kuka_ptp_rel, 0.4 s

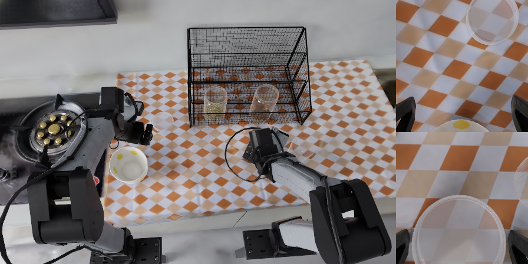R joints 11 79 28 -13 23 39, 278 -244 16, 46 -31 -83, -55 -84 1, 97. L joints -1 93 63 -41 8 12, 355 201 86, 33 -15 -93, -25 -97 6, 98. Camera -46 19 827, 47 -3 -88, -7 -100 0

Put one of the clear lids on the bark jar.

R: PTP_REL {A1 0.05, A2 0.31, A3 0.08, A4 -0.04, A5 0.00, A6 -0.03}
R: GRIP(97.7)
L: PTP_REL {A1 -6.36, A2 8.17, A3 6.31, A4 3.24, A5 -3.65, A6 -5.27}
L: GRIP(97.7)
